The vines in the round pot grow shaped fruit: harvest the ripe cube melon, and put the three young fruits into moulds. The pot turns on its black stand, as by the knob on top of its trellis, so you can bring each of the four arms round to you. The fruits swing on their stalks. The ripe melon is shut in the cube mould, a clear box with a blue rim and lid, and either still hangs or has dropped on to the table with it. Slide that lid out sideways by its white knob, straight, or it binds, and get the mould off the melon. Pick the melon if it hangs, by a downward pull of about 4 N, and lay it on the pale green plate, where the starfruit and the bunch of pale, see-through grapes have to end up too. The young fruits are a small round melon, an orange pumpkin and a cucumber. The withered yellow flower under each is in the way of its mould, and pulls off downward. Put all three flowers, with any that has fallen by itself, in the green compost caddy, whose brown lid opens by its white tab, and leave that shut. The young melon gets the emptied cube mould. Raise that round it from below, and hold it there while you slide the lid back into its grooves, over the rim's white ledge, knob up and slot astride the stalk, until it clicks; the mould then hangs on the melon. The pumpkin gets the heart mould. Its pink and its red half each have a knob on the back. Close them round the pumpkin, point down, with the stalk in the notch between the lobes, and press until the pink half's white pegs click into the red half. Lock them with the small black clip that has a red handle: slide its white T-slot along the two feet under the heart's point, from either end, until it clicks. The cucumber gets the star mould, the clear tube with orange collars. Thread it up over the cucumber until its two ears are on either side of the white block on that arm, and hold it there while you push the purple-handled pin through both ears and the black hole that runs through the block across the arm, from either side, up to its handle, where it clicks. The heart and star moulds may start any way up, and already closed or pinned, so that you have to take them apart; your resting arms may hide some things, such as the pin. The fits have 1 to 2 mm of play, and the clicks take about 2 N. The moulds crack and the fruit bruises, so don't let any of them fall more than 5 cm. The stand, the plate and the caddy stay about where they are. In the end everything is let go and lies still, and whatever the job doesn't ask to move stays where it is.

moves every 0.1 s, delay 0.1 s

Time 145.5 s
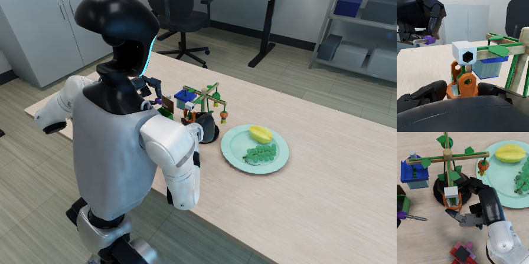C543 R491640417441514580580501559038e490636339 L462628427579552469560444557012e392617390

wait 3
R500498500
R500496500499500500490
R500496500
R500497500
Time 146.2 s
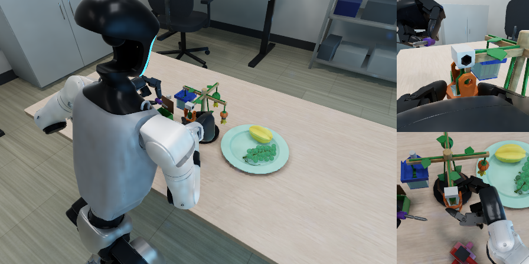C543 R491639417441515580581501559038e490636340 L462628427579552469560444557012e392617390

R500497499
R500497499
R500496500
R500497500
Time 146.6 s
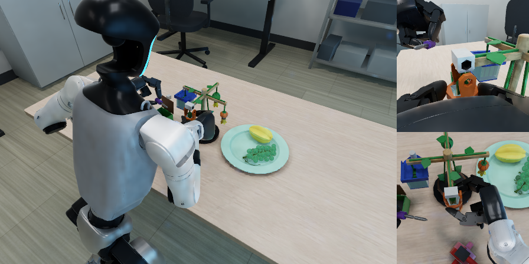C543 R491638417441515580581502559038e490636340 L462628427579552469560444557012e392617390

R500497500
R500497500
R500495500
R500493500
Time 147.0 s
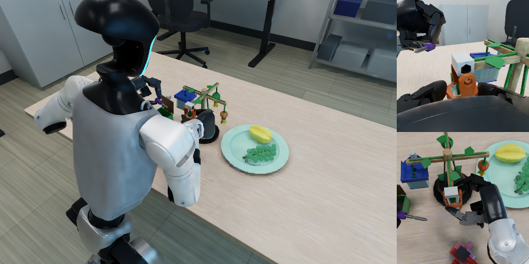C543 R491637417441515580581502559038e491636341 L462628427579552469560444557012e392617390

R500493499
R500492499
R500496499
hold
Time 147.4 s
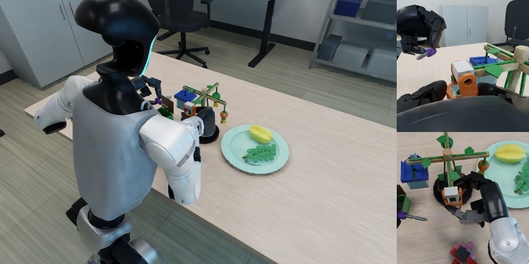C543 R491634417441515580581501559038e491635343 L462628427579552469560444557012e392617390

hold
hold
L501501502503497499492
L502502504505494498492
L504503507508491497492
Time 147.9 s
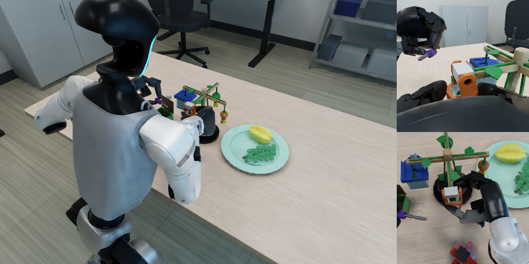C543 R491634417441515580581502559038e491635343 L462628427581551471558442558012e392618390

L505503508510489497492
L506502508512488496492
L506502507513488496492
L507500505513489496492
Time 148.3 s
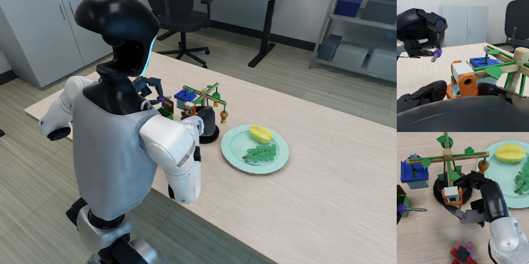C543 R491634417441515580581502559038e491635343 L464629430586550488547433557012e395622387

L507499504513489497492
L508496502513489496492
L509495501513490496492
L509495498510493497492
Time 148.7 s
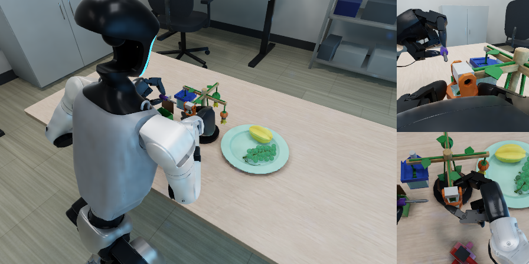C543 R491634417441515580581502559038e491635343 L466628432589545508535422552012e399626384

L509497496507496498492
L509499494504498499492
L510498493503499499492
L510498494503499499492
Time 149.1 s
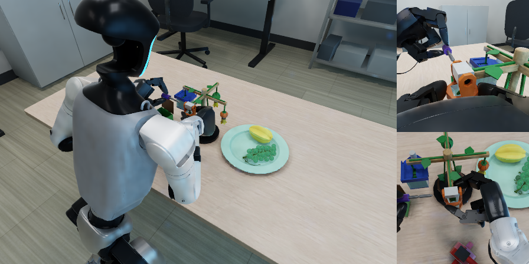C543 R491634417441515580581502559038e491635343 L469627431589542516531418548012e402628382

L507497495
L505498496
L503499497
L502499497
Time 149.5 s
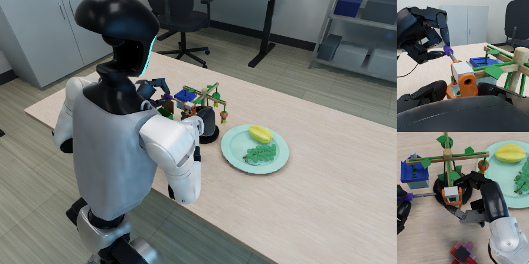C543 R491634417441515580581502559038e491635343 L470627430589542518530417546012e404629382

L502499497
L502499497
L502499497
L502499497
L502499497
L502499498
L502499499
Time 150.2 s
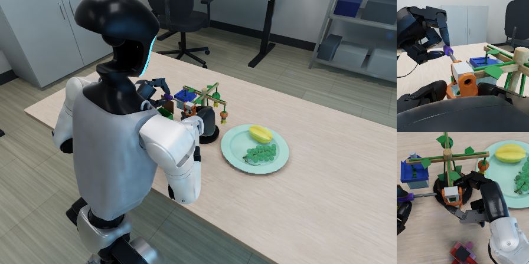C543 R491634417441515580581502559038e491635343 L470627430589541518530416546012e404629382

hold
hold
L503500498
L506500496501499501492
L506500496
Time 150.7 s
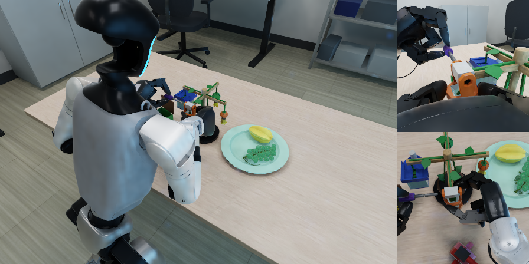C543 R491634417441515580581502559038e491635343 L471627429589541518529416546012e404629382

L506499496
L506499496
L507499495
L507500495
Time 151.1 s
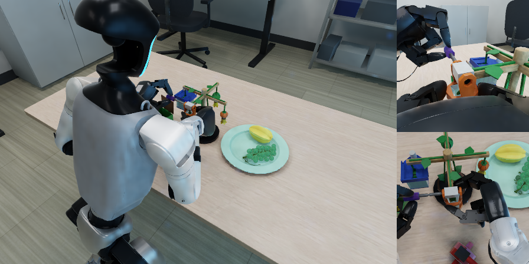C543 R491634417441515580581502559038e491635343 L473627428589542519530416546012e406630381

L507500495
L508500495
L508500494
L508500494
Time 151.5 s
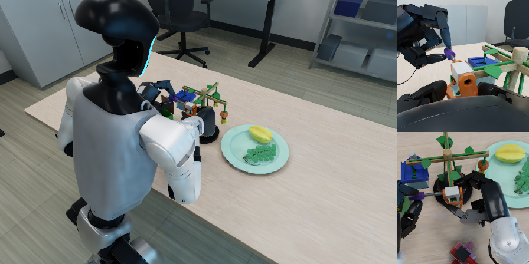C543 R492634417442515580581502558038e491635343 L475627427589542519530416546012e407631380

L508500494
L508500495
L508500495
L508500495
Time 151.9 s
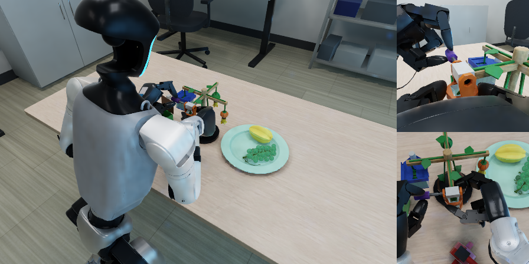C543 R492634417442515580581502559038e491635343 L477627425589542520530416546012e409632379

L508500494
L508500494
L509500494
L509500494
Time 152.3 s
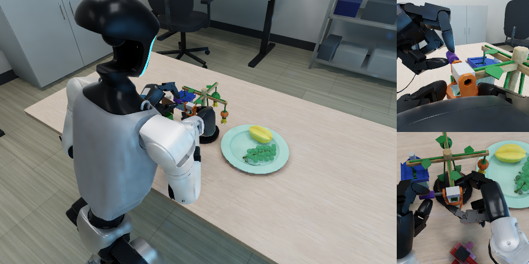C543 R492634417442515580581502559038e491635343 L479627424588542520530416546012e411633379

L509500494
L509500494
L509500494
L509500493
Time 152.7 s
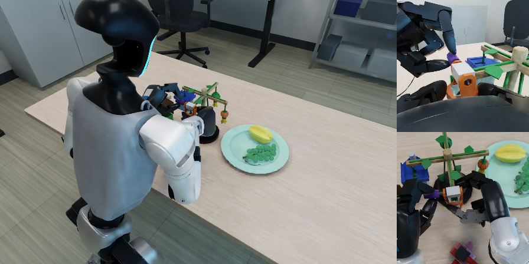C543 R492634417442515580581501558038e491635343 L481627423588542521530416546012e413633378

L500500500500500500492
L500500500
hold
L502500499
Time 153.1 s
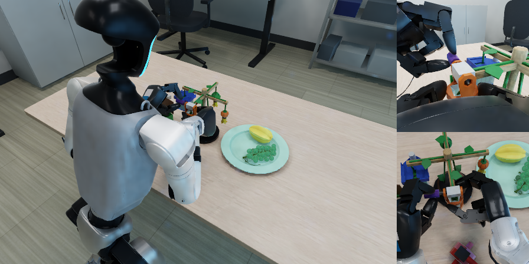C543 R492634417442515580581501558038e491635343 L481627423588543522529416546012e413634378

L502500499
R500500501 L501500498
L501500497
L501500497
L502499498
L502499498
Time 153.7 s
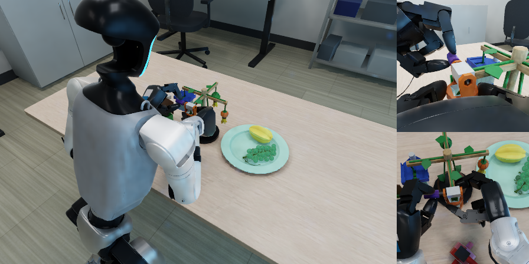C543 R492634417442515580581502558038e491635343 L481627422588543522529416546012e413633377

L502499498
L502499498
L502499498
L501499498
L501499498
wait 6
L503500497
L506500496
L507500495
L507500495
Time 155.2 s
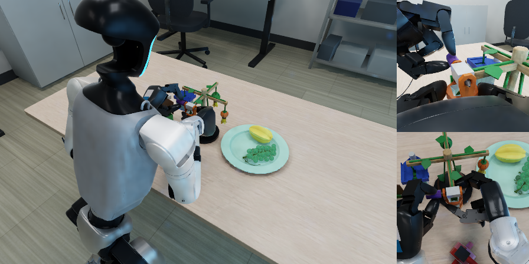C543 R492634417442515580581502558038e491635343 L482627421588542521529416546012e413634377

L507500496
L509500495
L508500495
L506501495
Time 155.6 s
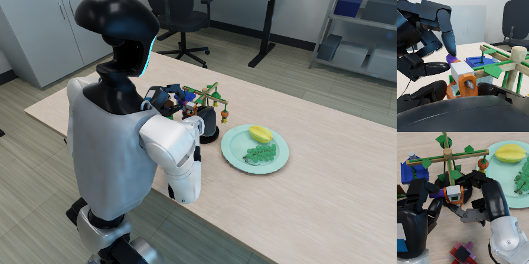C543 R493634417443515581582501557038e491635343 L483627421587542523528416546011e415634376

R498500500 L505501496
R498500500 L505501496
R498500500 L505501496
R498500500 L505501496
R498500500 L505501496
R498500500 L505501496
R498500500 L505501496
R498500500 L505501496
R498500500 L502501497
R498500500 L500501499
R498500500 L499501499
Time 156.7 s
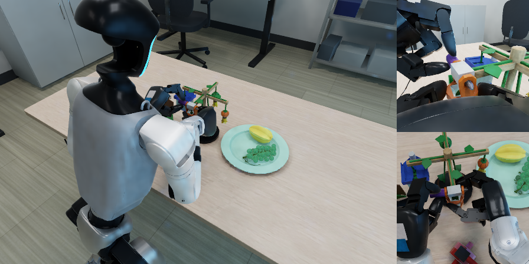C543 R493634417443515581582501557038e491635343 L483627421587542524528416546011e415634376

R498500500
hold
hold
hold
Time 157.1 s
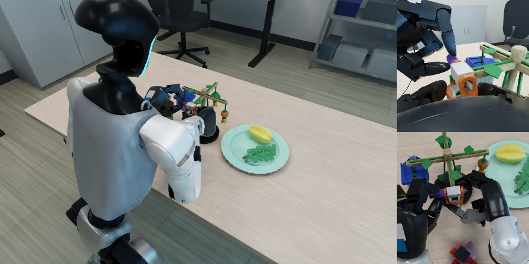C543 R492634417443515580582502558038e491635343 L483627421588542522529416546011e415634377

R499500501500500500522 L501500499500500500519
R499500501500500500522 L501500499500500500519
R499500500500500500518 L501500499500500500515
R500502499499500500512 L498502503500498501509
